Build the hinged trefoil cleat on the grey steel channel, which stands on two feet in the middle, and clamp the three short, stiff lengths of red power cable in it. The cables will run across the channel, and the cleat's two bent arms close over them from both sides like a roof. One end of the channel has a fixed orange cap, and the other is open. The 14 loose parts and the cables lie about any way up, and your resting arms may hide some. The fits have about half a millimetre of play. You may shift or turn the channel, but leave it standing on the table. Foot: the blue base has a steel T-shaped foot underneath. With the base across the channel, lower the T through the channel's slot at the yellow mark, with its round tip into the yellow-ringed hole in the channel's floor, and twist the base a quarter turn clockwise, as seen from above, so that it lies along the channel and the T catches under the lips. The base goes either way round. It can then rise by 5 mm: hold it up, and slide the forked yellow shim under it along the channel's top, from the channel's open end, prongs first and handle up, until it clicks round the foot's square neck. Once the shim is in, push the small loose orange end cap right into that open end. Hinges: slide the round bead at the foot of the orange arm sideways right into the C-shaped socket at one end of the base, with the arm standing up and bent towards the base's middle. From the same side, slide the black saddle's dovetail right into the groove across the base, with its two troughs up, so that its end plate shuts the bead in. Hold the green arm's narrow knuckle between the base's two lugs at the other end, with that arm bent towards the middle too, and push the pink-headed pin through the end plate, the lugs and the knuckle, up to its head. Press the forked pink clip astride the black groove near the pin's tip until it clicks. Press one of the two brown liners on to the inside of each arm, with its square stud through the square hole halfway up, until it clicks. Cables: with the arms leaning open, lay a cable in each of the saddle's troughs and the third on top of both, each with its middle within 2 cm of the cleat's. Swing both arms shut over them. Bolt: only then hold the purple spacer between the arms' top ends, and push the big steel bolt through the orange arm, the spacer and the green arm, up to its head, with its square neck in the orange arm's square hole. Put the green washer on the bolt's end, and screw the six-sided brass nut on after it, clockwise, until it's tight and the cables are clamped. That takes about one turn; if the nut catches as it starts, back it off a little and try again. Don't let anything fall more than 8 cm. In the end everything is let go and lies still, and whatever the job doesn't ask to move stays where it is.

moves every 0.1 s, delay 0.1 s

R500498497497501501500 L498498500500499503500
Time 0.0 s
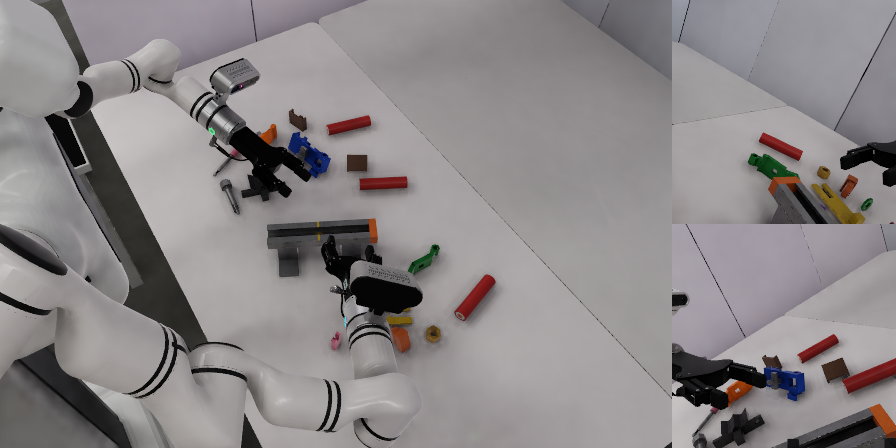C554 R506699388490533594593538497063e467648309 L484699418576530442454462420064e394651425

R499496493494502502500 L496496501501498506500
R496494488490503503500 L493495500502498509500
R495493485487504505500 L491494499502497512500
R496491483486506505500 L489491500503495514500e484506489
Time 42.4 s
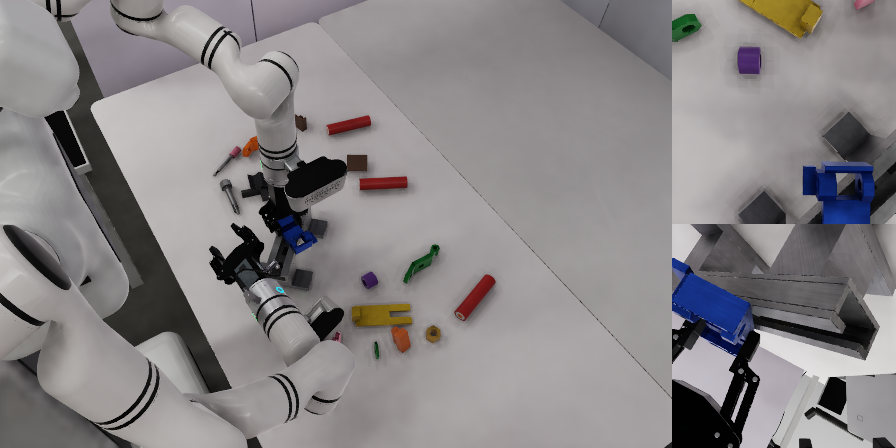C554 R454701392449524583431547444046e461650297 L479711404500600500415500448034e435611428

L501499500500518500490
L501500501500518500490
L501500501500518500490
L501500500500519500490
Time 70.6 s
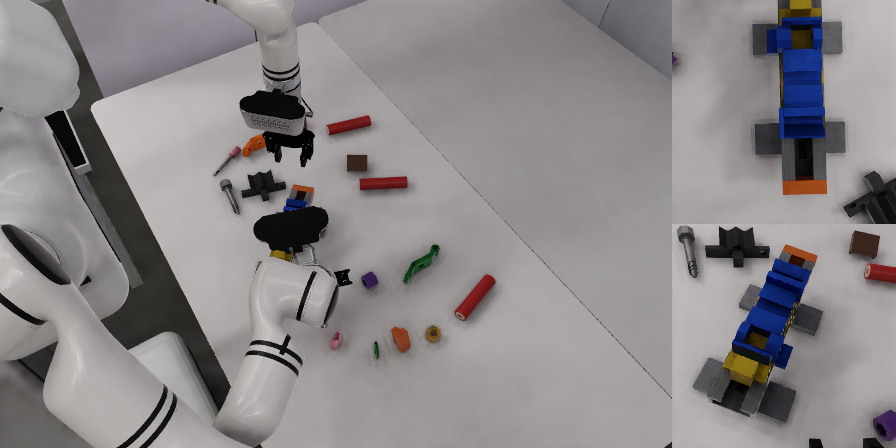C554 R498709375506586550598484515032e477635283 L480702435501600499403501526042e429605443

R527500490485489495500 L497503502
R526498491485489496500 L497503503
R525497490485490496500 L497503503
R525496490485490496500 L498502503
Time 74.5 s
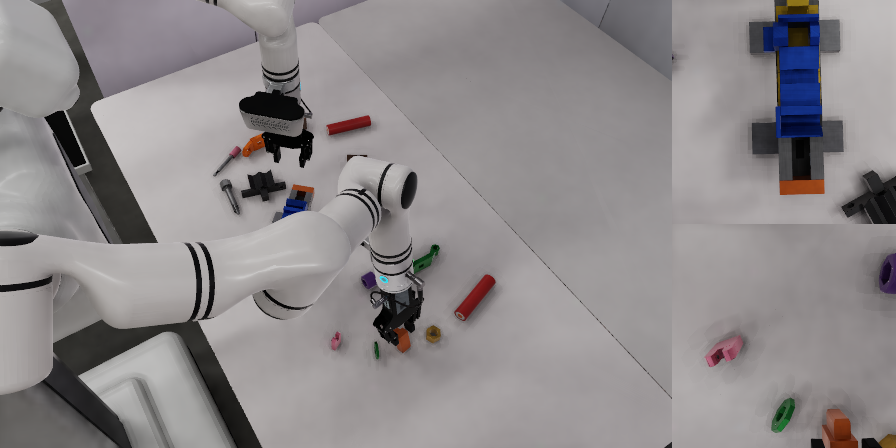C554 R528721356515598484576499565026e490621328 L479703435500600499403500526042e429606443

R501504498500501500493
R501503500500500500494
R501501502500500500486
R501500502500500499489
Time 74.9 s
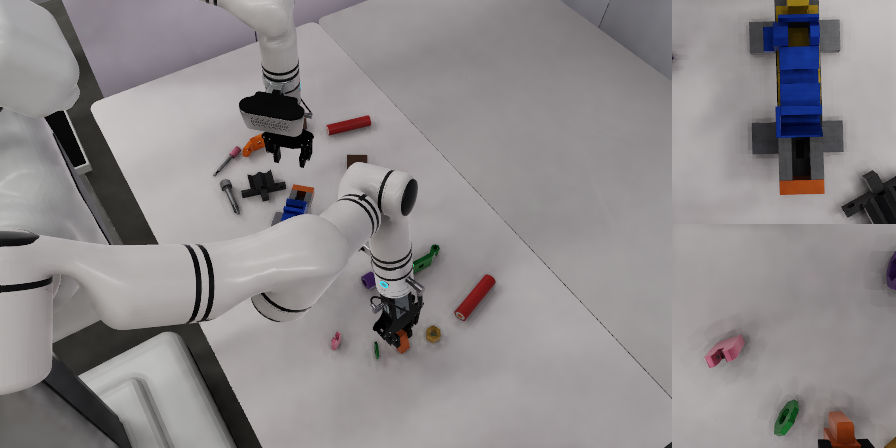C554 R528723355514598483576500564020e489622327 L479703435500600499403500526042e429606443

R500500503501500499491
R500500501501500500491
R502500498500500500491
hold
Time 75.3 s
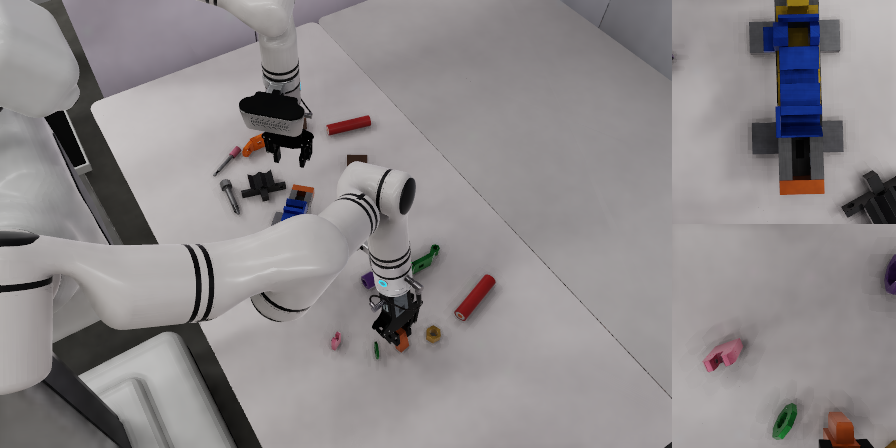C554 R528723356515598484576499565019e489622327 L479703435500600499403500526042e429606443

hold
hold
hold
hold
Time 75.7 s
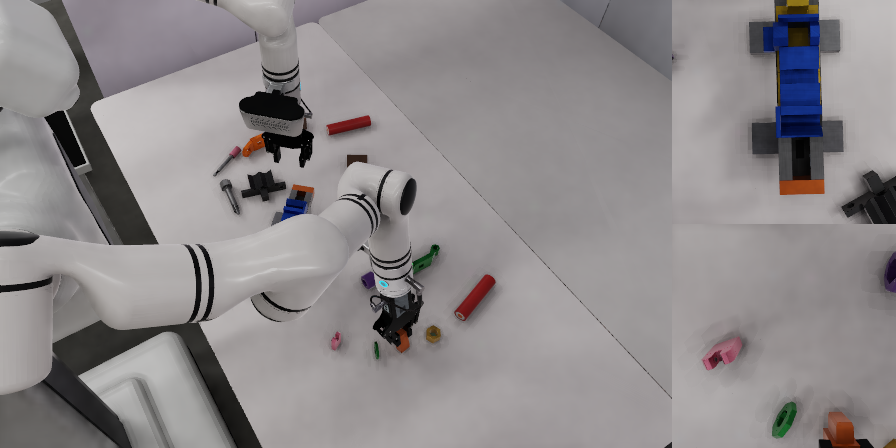C554 R528723356515598484576499565019e490621327 L479703435500600499403500526042e429606443

hold
R500491500
R500483500
R494475499500502500490
R487469499500504500490
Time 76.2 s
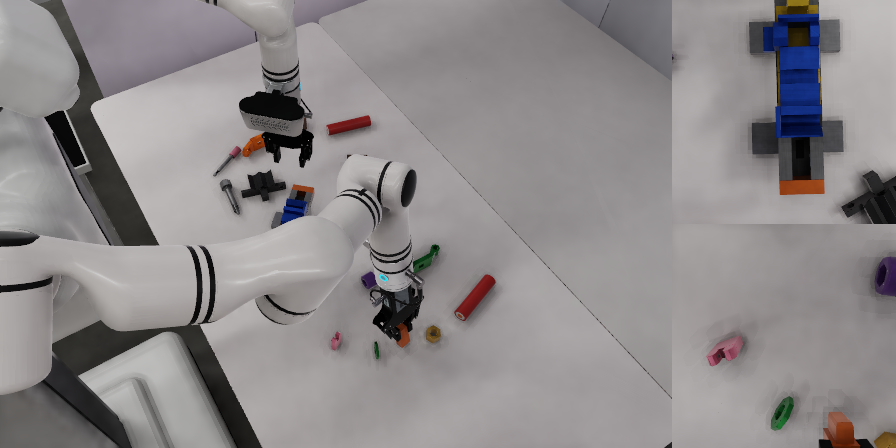C554 R527716357515598484577498563019e491619325 L479703435500600499403500526042e429606443

R473470501499506500490
R463472501499509500490
R461482503500508501490
R465491501499508501490
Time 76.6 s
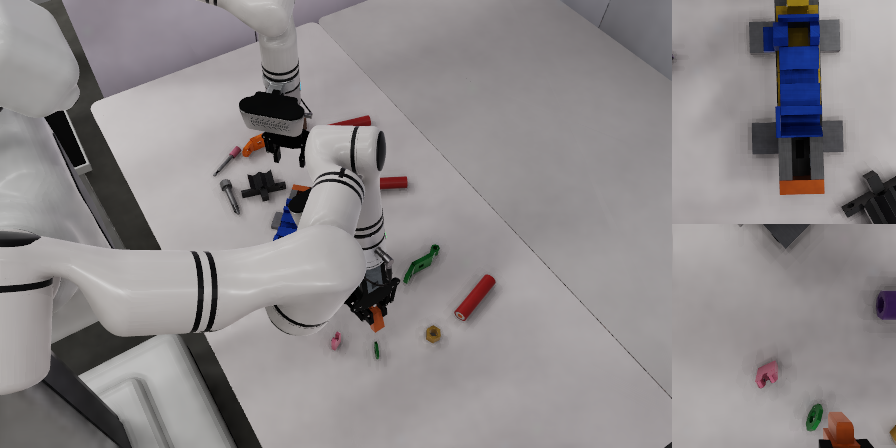C554 R513705358513598483585498553019e493617322 L479703435500600499403500526042e429606443

R465495501499508501490
R463499504499507501490
R463503503499507500490
R463504504499507500490
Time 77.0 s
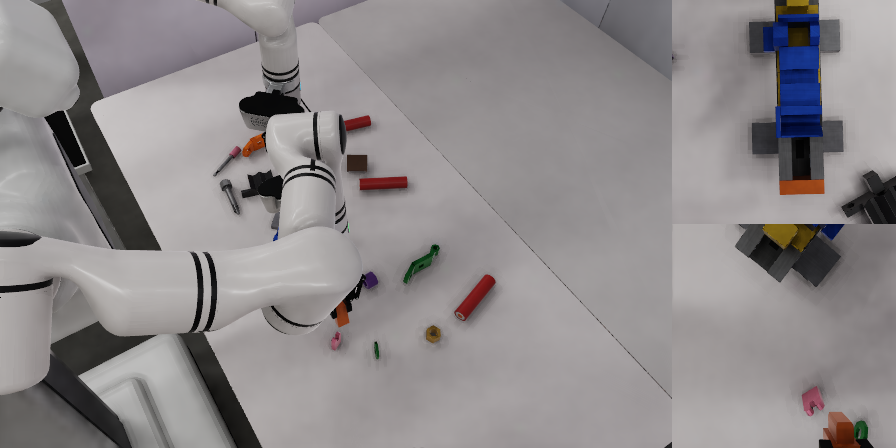C554 R499704359510598481591498541019e492620323 L479703435500600499403500526042e429606443

R464510503499506501490
R465514503499506501490
R466515502499506501490
R472518502500505501490
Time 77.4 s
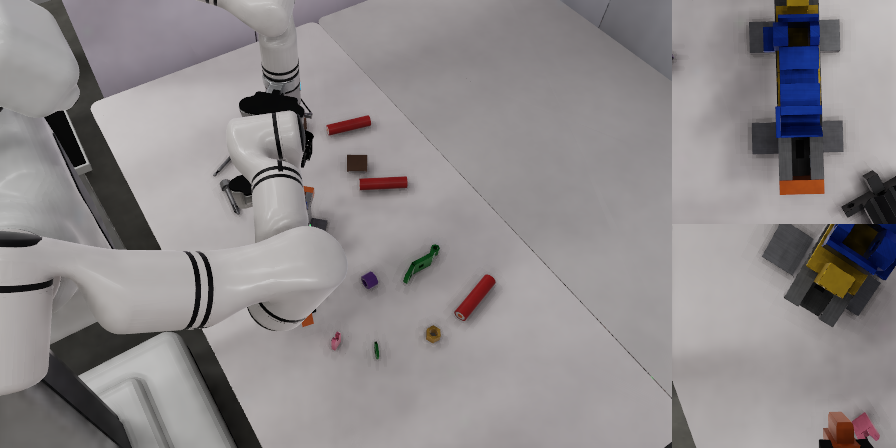C554 R485709361508597479595499530019e488625326 L479703435500600499403500526042e429606443

R479519501500504500490
R483517501499503500490
R489510501
R494509501
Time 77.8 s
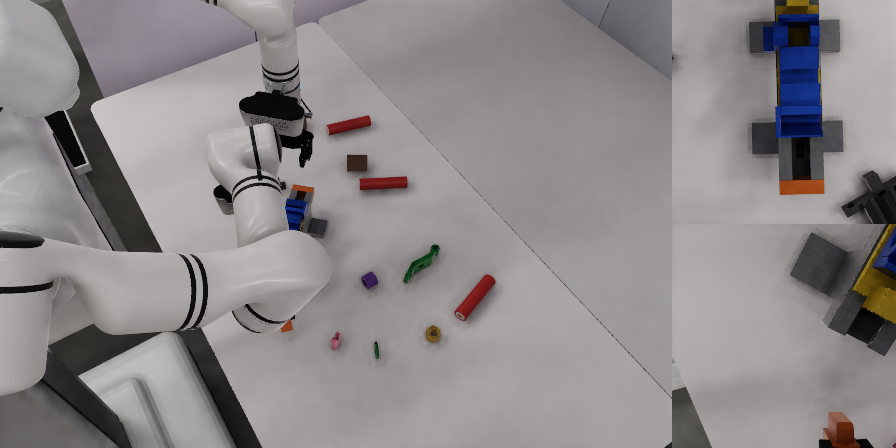C554 R479715362507597478597499526019e484630328 L479703435500600499403500526042e429606443

R497511500
R497511499e500499501
R497509499e502497501
R500506501
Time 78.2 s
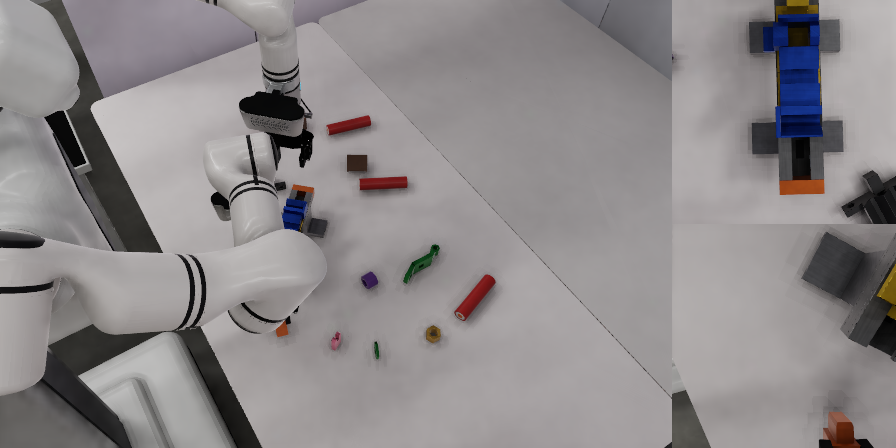C554 R477719361506597478597500526019e483630329 L479703435500600499403500526042e429606443

R501506501
R500507500
R499506500
R499506499
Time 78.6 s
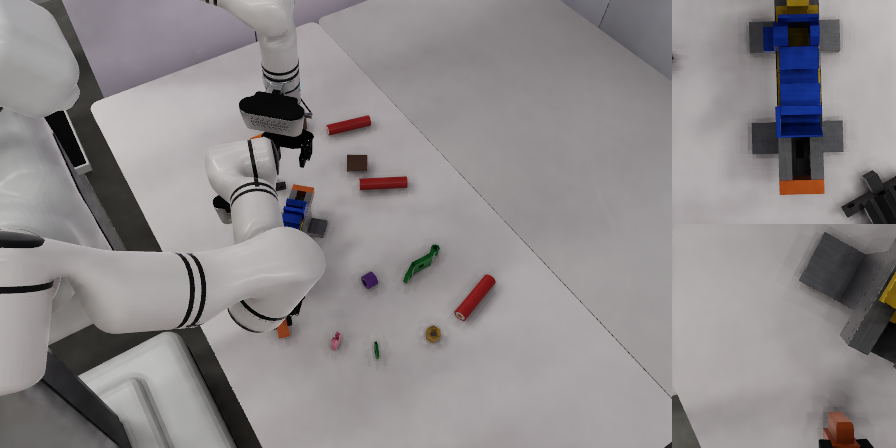C554 R478721362507597478597499526019e483630329 L479703435500600499403500526042e429606443

R499504499
hold
hold
hold
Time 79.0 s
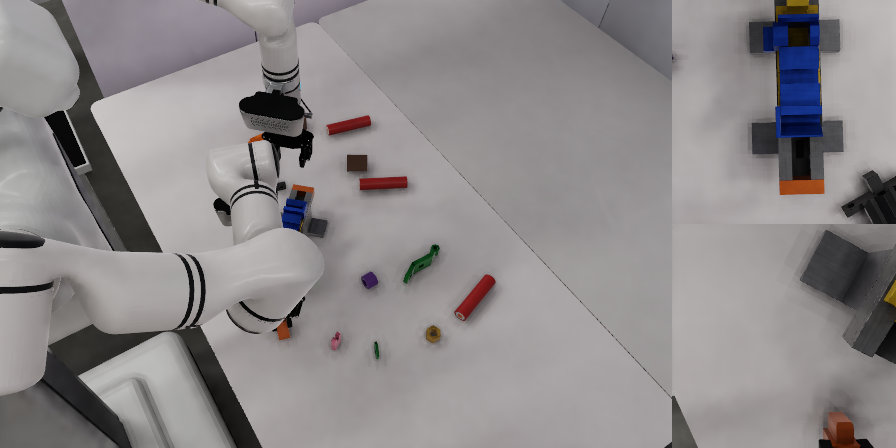C554 R478722361507597478597499526019e482631329 L479703435500600499403500526042e429606443

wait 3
R500500500500501500514
R500500500500501500509
R500500501500500500506
hold
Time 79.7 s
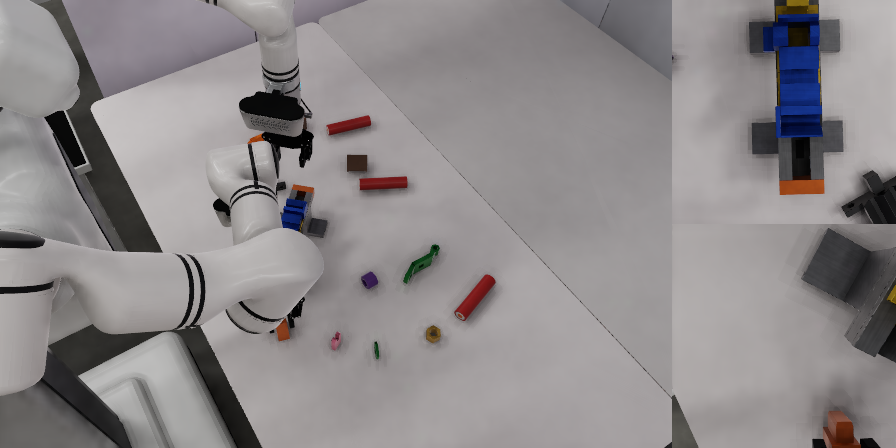C554 R478723361507597478597499526028e482631329 L479703435500600499403500526042e429606443

hold
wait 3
R500497501 L499491496500499500500
R500495501 L499482492499498500500
R500489501 L501476484497497499500
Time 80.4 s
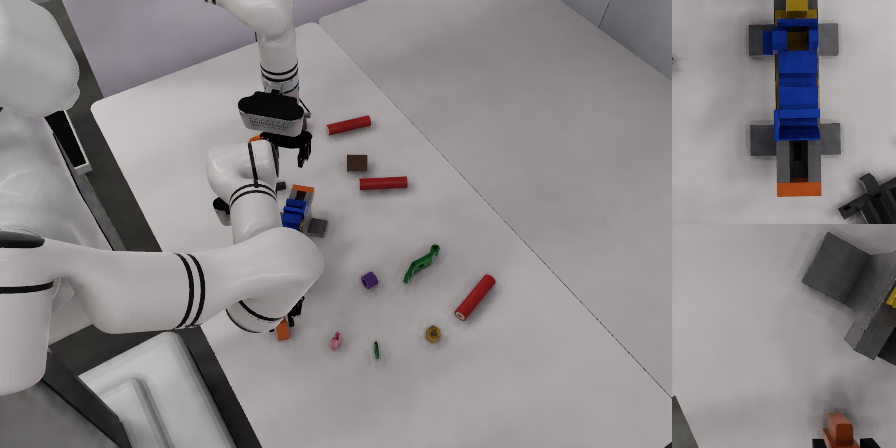C554 R477722362506597478597499526028e482631329 L478701434500600499403500524042e429605444

R501484501 L501474477496495498500
R501486501 L500479479497496499500
R505487495 L499485478497495499483
R508486489 L499487470495493499483
